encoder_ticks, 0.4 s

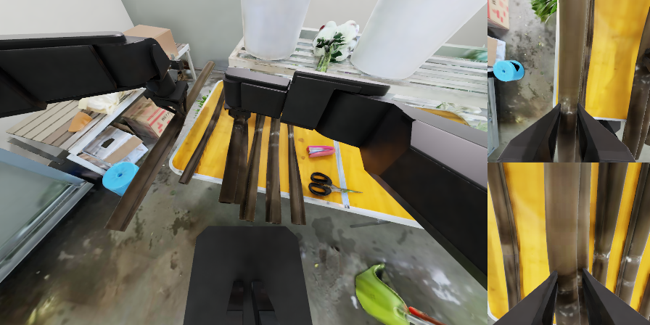R joints -70 -1 84 -68 -76 -76 71, 643 31 76, 21 -3 -98, -15 -99 0, 33. L joints 86 -46 -94 104 92 48 -70, 583 228 154, 17 -3 -98, -18 -98 0, 25. Torso joints 120. Base. Camera 217 23 456, 50 0 -86, 0 -100 0
1250,2041,3001,1274,1186,1181,2856,33,3022,1522,974,3233,3098,2592,1249,25,120,0,0,2048

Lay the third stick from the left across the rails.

1247,2047,3005,1266,1183,1204,2857,0,3022,1522,974,3233,3098,2592,1249,0,120,0,0,2048
